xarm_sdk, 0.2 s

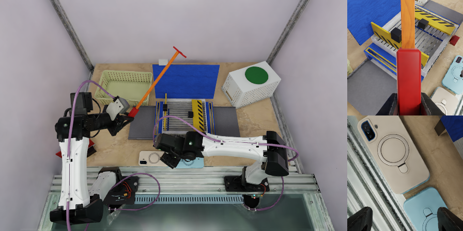R 99 57 142, 20 35 -92, 86 -52 -1, 56. L 194 205 305, 46 -67 -59, -81 -59 4, 16. Camera -166 25 949, 50 1 -87, 0 -100 -1
right.set_servo_cartesian([99.1, 57.0, 142.0, -179.4, -23.7, 58.7])
right.set_gripper_position(542)
left.set_servo_cartesian([194.2, 204.5, 305.3, 176.4, -53.9, -50.9])
left.set_gripper_position(153)

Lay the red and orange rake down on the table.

right.set_servo_cartesian([98.1, 26.5, 156.4, -180.7, -23.9, 50.2])
right.set_gripper_position(381)
left.set_servo_cartesian([191.0, 187.9, 297.9, 175.1, -52.9, -49.1])
left.set_gripper_position(0)
